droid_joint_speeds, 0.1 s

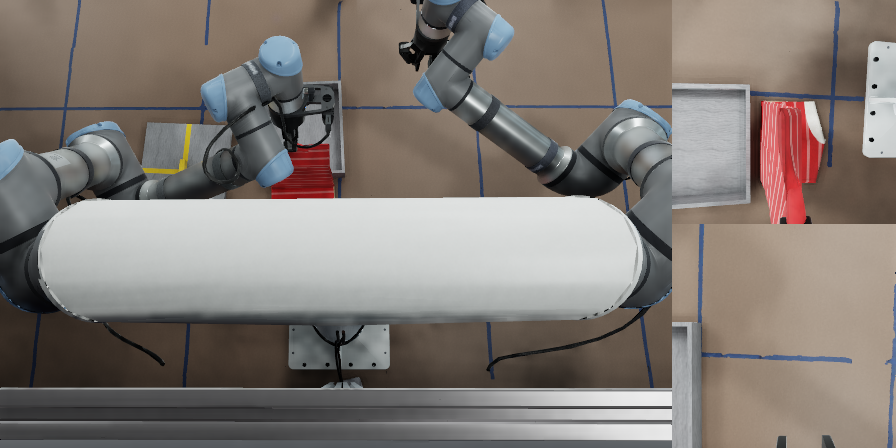R joints 55 -45 101 -115 125 44, 567 -209 300, -1 1 -100, 3 -100 -1, 27. L joints -38 -141 -117 -45 -124 29, 355 103 327, -18 0 -98, -98 -3 18, 12. Camera -155 -6 1602, 25 1 -97, -1 -100 -1

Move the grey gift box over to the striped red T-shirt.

[0.00, 0.00, 0.00, 0.00, 0.00, 0.00, 0.70, 0.00, 0.00, 0.00, 0.00, 0.00, 0.00, 1.00]
